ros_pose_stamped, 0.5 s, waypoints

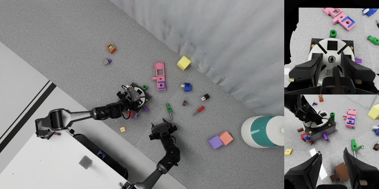R 401 -192 85, 40 65 -64, 85 -52 0, 53. L 430 -8 75, 59 -4 -81, -6 -100 0, 46. Camera 274 -165 1503, 13 9 -99, 61 -79 1
right_pose: {position: {x: 0.4007, y: -0.1923, z: 0.0852}, orientation: {x: -0.789, y: -0.445, z: -0.370, w: 0.206}}
right_gripper: {position: 0.0530}
left_pose: {position: {x: 0.4302, y: -0.0082, z: 0.0749}, orientation: {x: 0.950, y: -0.028, z: 0.310, w: 0.010}}
left_gripper: {position: 0.0457}

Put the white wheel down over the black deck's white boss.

right_pose: {position: {x: 0.4005, y: -0.1924, z: 0.0849}, orientation: {x: -0.789, y: -0.445, z: -0.369, w: 0.206}}
right_gripper: {position: 0.0527}
left_pose: {position: {x: 0.4297, y: -0.0092, z: 0.0703}, orientation: {x: 0.951, y: -0.026, z: 0.309, w: 0.009}}
left_gripper: {position: 0.0000}
